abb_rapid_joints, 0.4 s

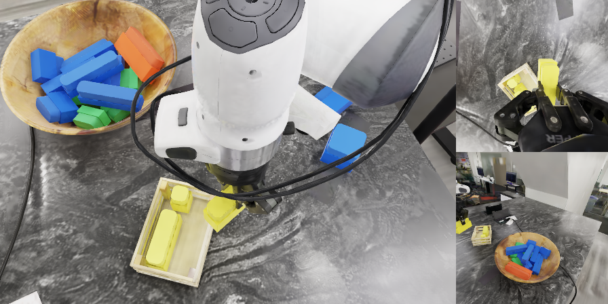R joints 33 11 -2 -103 0 116 15, 532 320 166, 2 0 -100, -27 96 0, 27. Camera 631 489 685, -21 -40 -89, -89 46 0
MoveAbsJ [33.0,11.2,-1.9,-102.7,-0.3,115.8,14.6], vmax, fine, tool0;
g_MoveTo 26.6;

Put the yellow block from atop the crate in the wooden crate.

MoveAbsJ [29.6,19.6,-1.4,-90.4,0.3,110.8,-11.3], vmax, fine, tool0;
g_MoveTo 0.0;
